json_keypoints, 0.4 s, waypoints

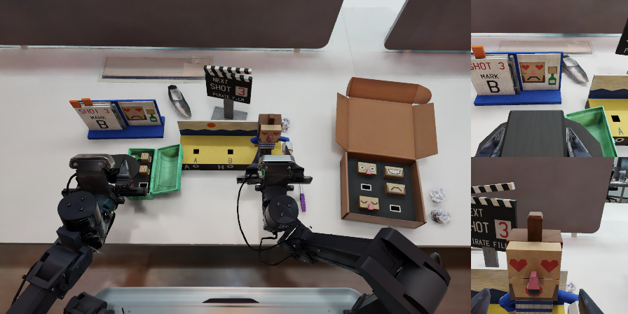R 370 -103 189, 100 -2 1, -2 -100 3, 62. L 307 253 234, 95 -1 -31, 0 -100 4, 36. Camera -2 -3 876, 46 -1 -89, 0 -100 1
{"right": {"points": [250.2, -100.6, 188.0, 371.0, -61.9, 187.7, 369.3, -143.9, 189.8]}, "left": {"points": [193.2, 254.0, 270.4, 307.6, 224.9, 234.8, 307.4, 280.9, 232.5]}}

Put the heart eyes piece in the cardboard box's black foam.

{"right": {"points": [300.0, -100.9, 184.6, 419.8, -58.7, 184.2, 420.3, -141.9, 184.4]}, "left": {"points": [193.4, 253.6, 269.2, 307.6, 227.5, 233.2, 307.5, 277.0, 231.3]}}
